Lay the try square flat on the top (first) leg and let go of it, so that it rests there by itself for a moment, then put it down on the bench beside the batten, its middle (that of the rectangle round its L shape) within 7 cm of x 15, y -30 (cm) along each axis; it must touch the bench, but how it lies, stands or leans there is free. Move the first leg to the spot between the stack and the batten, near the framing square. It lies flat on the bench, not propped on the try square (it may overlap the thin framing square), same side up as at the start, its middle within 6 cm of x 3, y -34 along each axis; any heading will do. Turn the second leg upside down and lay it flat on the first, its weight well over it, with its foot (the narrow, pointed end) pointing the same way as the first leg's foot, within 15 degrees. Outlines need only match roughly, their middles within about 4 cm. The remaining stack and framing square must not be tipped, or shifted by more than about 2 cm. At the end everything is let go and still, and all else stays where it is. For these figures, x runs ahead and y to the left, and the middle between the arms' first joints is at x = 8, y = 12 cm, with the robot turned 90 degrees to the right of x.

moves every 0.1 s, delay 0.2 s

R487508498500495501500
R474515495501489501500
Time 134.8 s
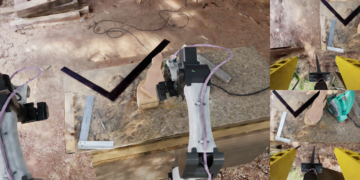C550 R540674393487589545597502524095 L408678365491590542598501519094

R465520493501486501500
R461516492504484502494
R461513494505485503494
R462513496505485504500
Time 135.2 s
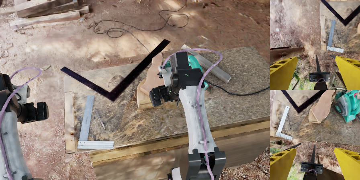C550 R532681391482590540594503534093 L408678365491590542598501519094

R461514496505485504500
R460515496505485504500
R459514496505484505500
R459513496505485505494
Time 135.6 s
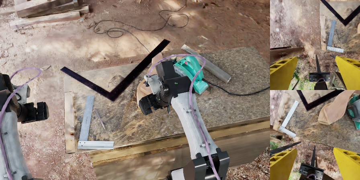C550 R521688388475589538587503550089 L408678365491590542598501519094

R459513496505485506494
R458513496504484506500
R458513496504484506500
R457513496504484506500
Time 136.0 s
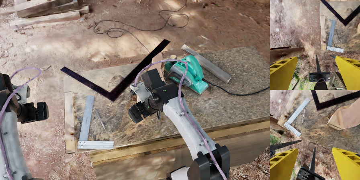C550 R508696386467588534577504564084 L408678365491590542598501519094

R457517496503483505500
R457520496503483504494
R457520496503483504494
R458519495503483505500
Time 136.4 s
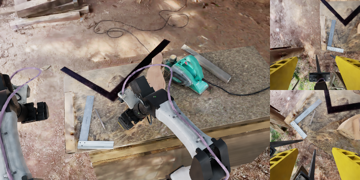C550 R496702383459586530565505576082 L408678365491590542598501519094

R458519496503482505500
R458521495503482505500
R459521495503482505500
R459523494502482505494
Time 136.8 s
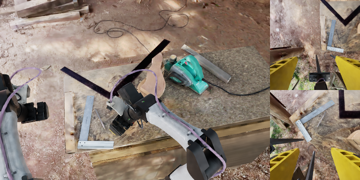C550 R483711381453585522550505587078 L408678365491590542598501519094

R459523494502481506494
R460523494503481506500
R460525492502481505500
R461525492503481505500
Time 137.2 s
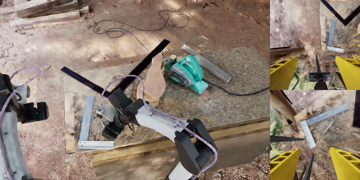C550 R474719380449585516536505593072 L408678365491590542598501519094

R463524493502482505500
R472516494502486505500
R476512495501487505494
R478510495501488505494
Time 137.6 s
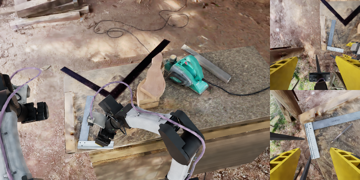C550 R464728378446584508521504598072 L408678365491590542598501519094

R479511494500489504500
R481510494500490504500
R482505494501491504500
R484502496501492504500
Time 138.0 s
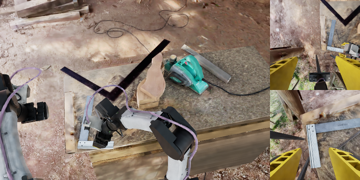C550 R459733377444583504512504599067 L408678365491590542598501519094

R485502496500493504500
R486503496500493503500
R485502496500494503500
R485501496500494503500
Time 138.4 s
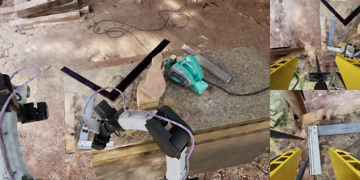C550 R456736376443582501506503600067 L408678365491590542598501519094

R487498497499495504500
R489495499499496504500
R490494499500496504500
R491494500500497503500
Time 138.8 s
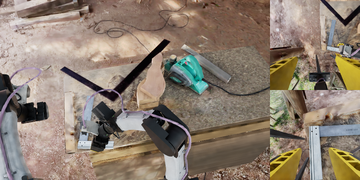C550 R455738375443582500504503600067 L408678365491590542598501519094

R491494500500497503500
R492494500499497503500
R493495499499498502500
R496498498
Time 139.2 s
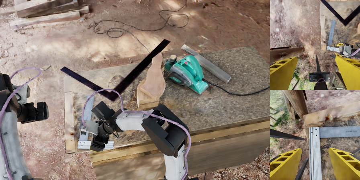C550 R454737375442581499502502600067 L408678365491590542598501519094

R499500498
R500501498
hold
hold
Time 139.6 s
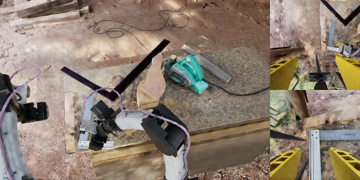C550 R453736375440580498501503600067 L408678365491590542598501519094

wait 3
R501509499
R500516498
R500520498
R501517498
R502516498
R502513499
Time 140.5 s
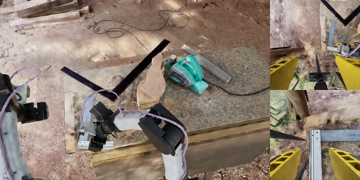C550 R452739375441581497500504600067 L408678365491590542598501519094

R502514499
R503515498
R503516498
R503516497
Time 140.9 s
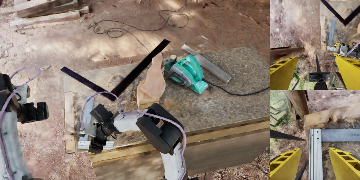C550 R451742375441580497500503600067 L408678365491590542598501519094

R503513498
R503510499
R503507500
R503506499
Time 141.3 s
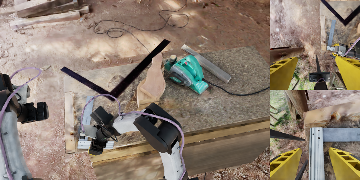C550 R451745374441580497499503600067 L408678365491590542598501519094

R504507499
R505507499
R504506499
R503504500
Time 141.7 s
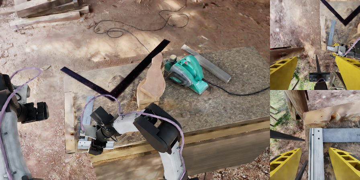C550 R451745374440580497499503600067 L408678365491590542598501519094

R501501501
hold
hold
hold
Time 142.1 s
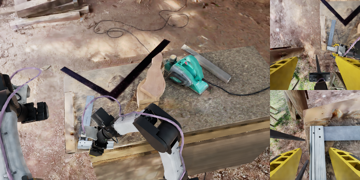C550 R452746374440580497500504600067 L408678365491590542598501519094

hold
hold
hold
R500500500500499500460
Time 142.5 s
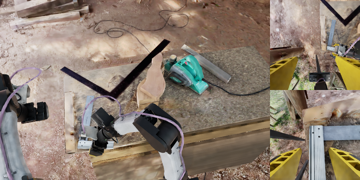C550 R452747374441581498501503600067 L408678365491590542598501519094

R500500500500499500460
R500500500500499500460
R501500499500499500465
R501500499499499500465
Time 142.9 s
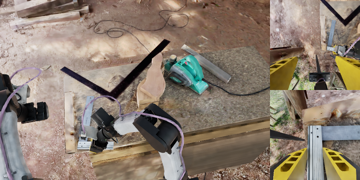C550 R452746374441580498501503600036 L408678365491590542598501519094

R501500499499499500465
R501485499
R500470499
R500471499
R499473499
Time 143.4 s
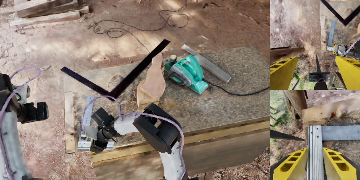C550 R452746374442581498500503600036 L408678365491590542598501519094

R497477501501500503490
R495478503502500504490
R494479504502501504490
R494479504502501504490
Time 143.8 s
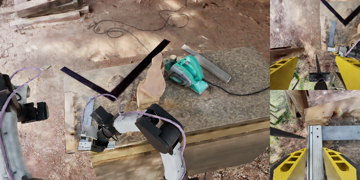C550 R454745373444583496500505600036 L408678365491590542598501519094

R493480504502501505490
R492482506503500505490
R492486506503500505490
R493492504502499504490
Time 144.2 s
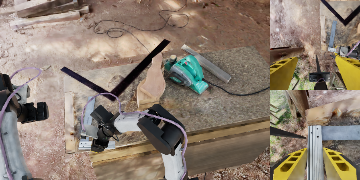C550 R454742373444583496500505600036 L408678365491590542598501519094

R496497502
R497499501
R497499502
R497500501
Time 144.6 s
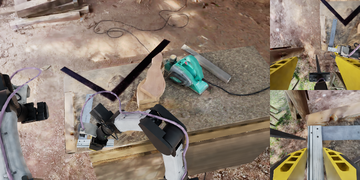C550 R453740373442581497500504600036 L408678365491590542598501519094

R498500501
hold
hold
R501502500
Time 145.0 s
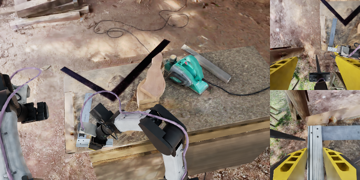C550 R452739374441580497500503600036 L408678365491590542598501519094

R501502500
R501502500
R501502499
R501502499
R501502499
R510495510500502499490
R519488519500503499490
R527482527500505499490
R524480524500504499490
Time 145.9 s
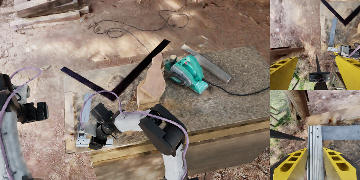C550 R452739375440580497500503600036 L408678365491590542598501519094

R523476522500503500490
R523475520499502500490
R527475522499502500490
R524480517
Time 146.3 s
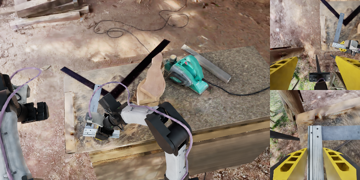C550 R460734385440580502506503600036 L408678365491590542598501519094

R525479518499502499490
R525479516498502499490
R528476520497503499490
R524479516498502499490
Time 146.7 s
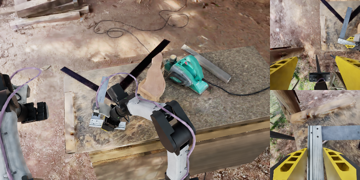C550 R467728393440580505511502599036 L408678365491590542598501519094

R525480516498502499490
R526481514497502499490
R529480517496502499490
R524484514496502499490
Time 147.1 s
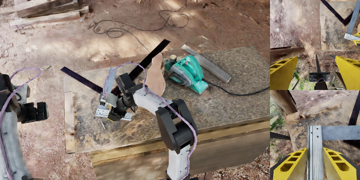C550 R475721402440580509515501599036 L408678365491590542598501519094

R524489515495502499490
R525495514494502498490
R528496518492502498490
R525499515493502498490
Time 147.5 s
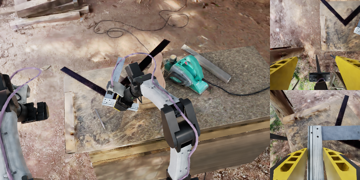C550 R481713410440578514520498598036 L408678365491590542598501519094

R525501516493502499490
R525504515493502499490
R528505520492502499490
R524506516493502499490
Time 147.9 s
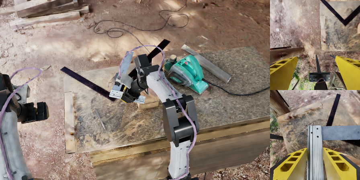C550 R490710419441579516524498597036 L408678365491590542598501519094

R525507516493502500490
R525508515493502500490
R527508520493502501490
R523509516493502501490
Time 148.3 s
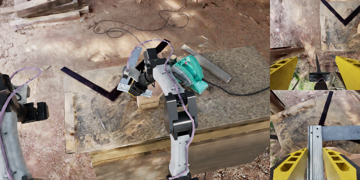C550 R499709429442579518528499596036 L408678365491590542598501519094

R524509516493502501490
R524509516493502501490
R526508520493503501490
R522509515493502501490
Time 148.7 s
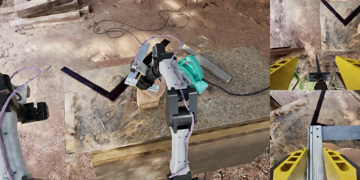C550 R507709438443579521532498595036 L408678365491590542598501519094

R524511514492503501490
R523512514491502502490
R523512516491503502490
R522512513491503502490
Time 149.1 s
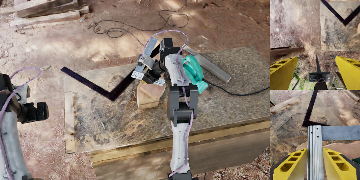C550 R515709447444579524536497593036 L408678365491590542598501519094

R516520503490502502490
R509524496490500502490
R504527493491499502490
R502526494492499503490
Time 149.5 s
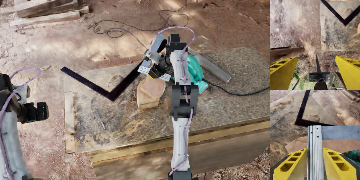C550 R523710455445579526540497592036 L408678365491590542598501519094

R502525495492500503490
R503526496492500503490
R503527497493500502490
R503527497493500502490
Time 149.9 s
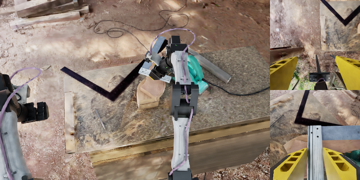C550 R523713455445580525540498592036 L408678365491590542598501519094

R503526497493501502490
R503524496493501502490
R502522495493500502490
R501521494493500502490
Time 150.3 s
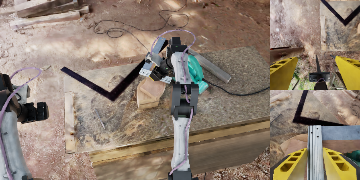C550 R524715456445580526540498592036 L408678365491590542598501519094

R501519494493500503490
R500519494493500503490
R500518493492500503490
R500517493493500502490
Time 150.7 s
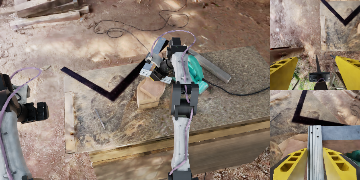C550 R524716456445579526540498592036 L408678365491590542598501519094

R500512493494500501490
R499504494496500501490
R499503494497500500490
R499503495497500500490
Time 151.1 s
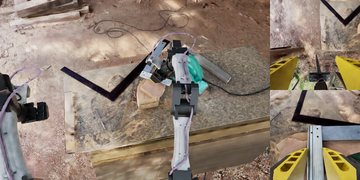C550 R525720456444579523540502592036 L408678365491590542598501519094

R499503495497500500490
R499502496
R499502496
R499502496
R499502496
R499502496
R500502496
R500502497
R500502497
R500502497
R500502497
R501502497
R501502497
R500502497
R500502497
R500502498
R501502498
R500501498
R500502498
R500501498
R501501498
R500501498
R500501498
R500501498
R501501498499501500531
R500501498499501500531
R500501499499500500527
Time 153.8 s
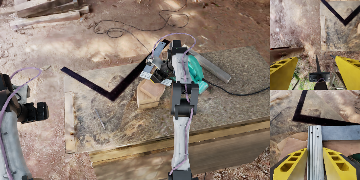C550 R525720455443579522540503592037 L408678365491590542598501519094

R500500500500500500500
R500500500
hold
R501500502
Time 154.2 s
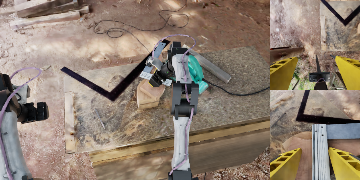C550 R524721452441579518540509591066 L408678365491590542598501519094

R501501503
R501501503
R504488510505500496500
R506476517509500494500
R506476518510500495500
